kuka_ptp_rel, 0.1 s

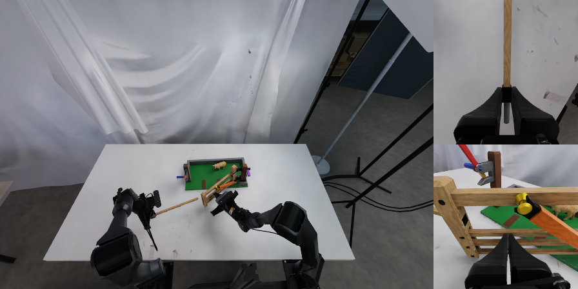R joints 53 117 -44 19 -48 -10, 328 48 92, 73 58 -36, 63 -77 4, 0. L joints 20 84 -46 -13 57 99, 231 351 106, 9 -17 -98, -93 -35 -2, 13. Camera -99 50 967, 66 -1 -75, -2 -100 -1

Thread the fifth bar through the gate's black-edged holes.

L: PTP_REL {A1 1.18, A2 -3.55, A3 2.98, A4 -0.19, A5 0.28, A6 -1.62}
L: GRIP(0.0)
